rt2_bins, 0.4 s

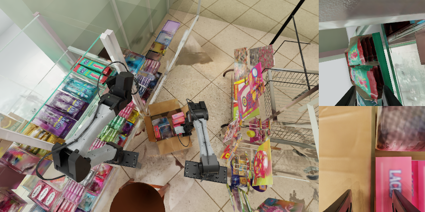R 286 -96 176, -22 37 -90, 90 43 -4, 41. L 327 277 831, 66 64 -39, -29 -25 -92, 28. Camera -72 -74 1496, 40 13 -91, 16 -98 -7

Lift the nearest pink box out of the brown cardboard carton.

0 129 128 128 127 129 128 149 128 128 128 128 128 128 183
